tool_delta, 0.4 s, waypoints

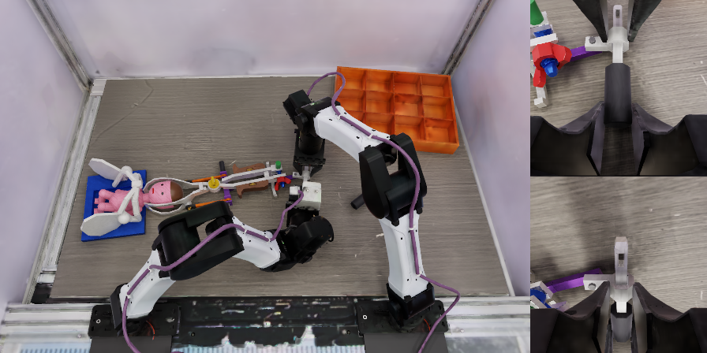R 96 927 542, 2 98 17, 99 0 -13, 23. L 84 937 453, 12 26 96, 99 0 -13, 24. Camera 962, -1 87 49, 100 2 0

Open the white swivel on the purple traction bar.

R500500500500499501497 L503499515499499501496
